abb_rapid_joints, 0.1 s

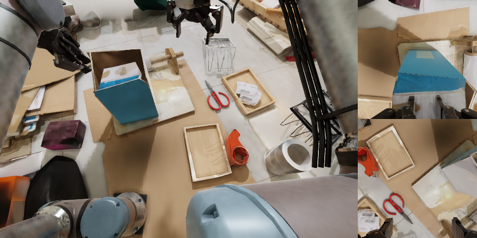R joints 98 -84 73 -79 -90 27, 506 -16 403, -1 0 -100, 32 95 0, 87. L joints 96 -99 96 -91 -107 79, 432 317 368, 9 -29 -95, 96 29 0, 35. Camera 72 -1 760, 42 4 -91, 4 -100 -3
T_ROB_R: MoveAbsJ [98.0,-83.9,73.0,-78.5,-89.8,27.0], vmax, fine, tool0;
T_ROB_R: g_MoveTo 86.8;
T_ROB_L: MoveAbsJ [95.7,-98.8,96.0,-90.5,-107.0,79.1], vmax, fine, tool0;
T_ROB_L: g_MoveTo 34.7;

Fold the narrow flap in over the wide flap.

T_ROB_R: g_MoveTo 87.6;
T_ROB_L: MoveAbsJ [93.6,-98.9,97.8,-93.1,-106.8,76.9], vmax, fine, tool0;
T_ROB_L: g_MoveTo 34.3;
